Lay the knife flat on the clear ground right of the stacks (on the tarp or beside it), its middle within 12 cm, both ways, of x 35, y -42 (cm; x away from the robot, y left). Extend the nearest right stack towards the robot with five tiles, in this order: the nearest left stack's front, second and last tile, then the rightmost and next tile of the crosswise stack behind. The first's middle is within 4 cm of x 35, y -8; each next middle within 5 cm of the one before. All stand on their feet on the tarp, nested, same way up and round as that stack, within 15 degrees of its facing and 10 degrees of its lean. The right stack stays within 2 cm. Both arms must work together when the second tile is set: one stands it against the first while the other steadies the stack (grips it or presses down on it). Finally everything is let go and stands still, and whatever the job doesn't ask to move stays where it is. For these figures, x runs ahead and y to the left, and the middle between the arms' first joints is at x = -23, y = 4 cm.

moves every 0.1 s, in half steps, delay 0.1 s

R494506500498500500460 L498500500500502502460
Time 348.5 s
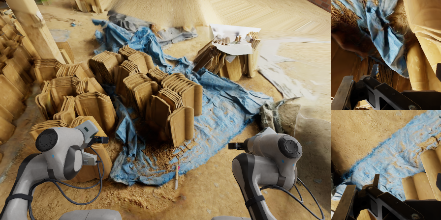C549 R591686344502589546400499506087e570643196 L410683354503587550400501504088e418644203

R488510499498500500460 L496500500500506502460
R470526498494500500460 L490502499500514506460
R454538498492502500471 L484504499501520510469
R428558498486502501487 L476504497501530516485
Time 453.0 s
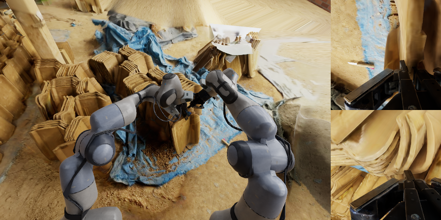C549 R535698423437577496546533417000e580634307 L532708407532594494443524578009e428642323

R487552513 L509530514
R487552513 L509530514
R487552513 L509530514
R487552513 L509530514
R487552513 L509530514
R487552513 L509530512
R487552513 L508530506
R487552513 L508530502
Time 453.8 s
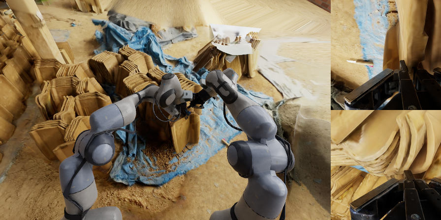C549 R535698423437577496546533417000e580634307 L532708409534594496443524579009e427642323

R487552513 L508530500
R487552513 L508530500
R487552513 L506524500498502500514
R487552513 L504516500498502500509
R487552513 L500506500498502500509
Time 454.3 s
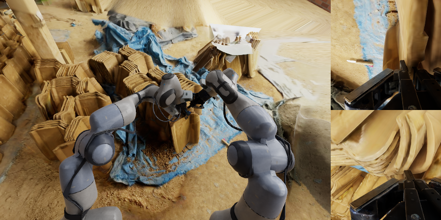C549 R535698423437577496546533417000e580634307 L532708409535594497443524579018e427642323

R487552513 L494500496
R487552513 L486504495496502504500
R487552513 L480508495494502506500
R487552513 L478510495494504508500
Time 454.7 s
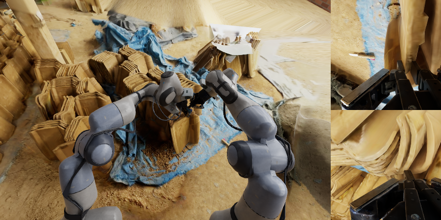C549 R535698423437577496546533417000e580634307 L534703410538592498444525579018e427642323

R487552513 L476508495495504510500
R487552513 L476502493495504510500
R487552513 L476496493495504510500
R487552513 L477486489495504510500
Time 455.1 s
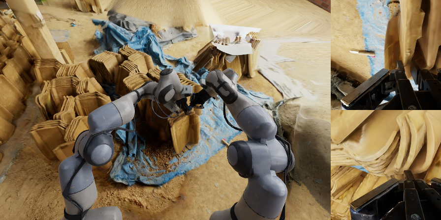C549 R535698423437577496546533417000e580634307 L534699411538592499444525579018e427641323

R487552513 L479476485495504512500
R487552513 L460476460495504512500
R487552513 L439478437495504512500
R489544513 L399488411495504512500
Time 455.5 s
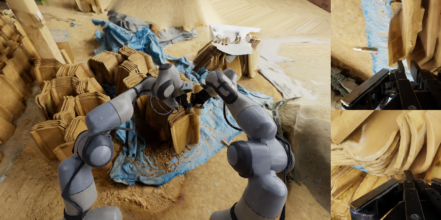C549 R535698423437577496546533417000e580634307 L533689408540592498444526579018e425637318

R491536510 L362504391495504514500
R496516508 L324526395503504522523e480382303
R500496506 L309542410511504527523e552388261
R500496506 L337562442514500531523
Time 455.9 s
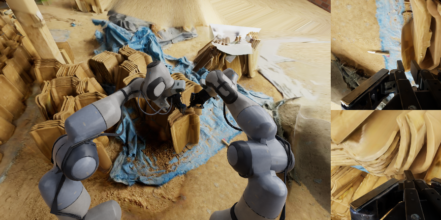C549 R535698423437577496546533417000e580634307 L519680394544590493451531582031e422626302

R508474502 L334564458520496537510
R508474502 L368550473518496531500
R512454495 L348536472519500527500e634498343
R523452489500504496500 L326524467519502527500e618512350
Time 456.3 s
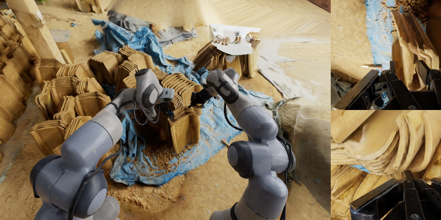C549 R537696423437578497545534417000e580633305 L503686389535594501449518584041e434619277

R537450482497508490500 L300520460521504527500
R563462471497514478500 L287514453523504527500
R586476458494516466500 L293510442521506523500
R607488440494520456500 L302510434521508521500
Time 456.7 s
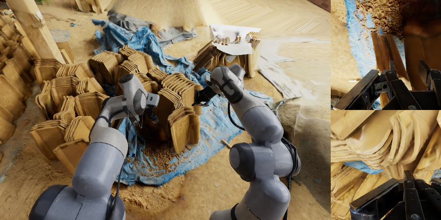C549 R543690421441581499545531416000e580630302 L479687388527596511450504587041e445620262

R618494428493522450500 L310512430519510519500
R624496420493524446500 L314516429519510517500e513524403
R626496417493524446500 L316518431519510515500e504522412
R624496418493524446500 L318520433517510515500
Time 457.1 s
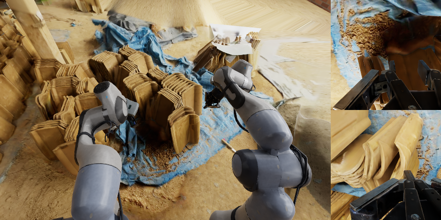C549 R562688412463593501542517411000e578625292 L451686382519596522454489588041e450624249

R624498420495524448500 L318524431517512517500
R624498424495524450540 L318524431515512519500
R626498425498522452540 L318526429515512521500
R627500431500516468540 L320526429513512519500
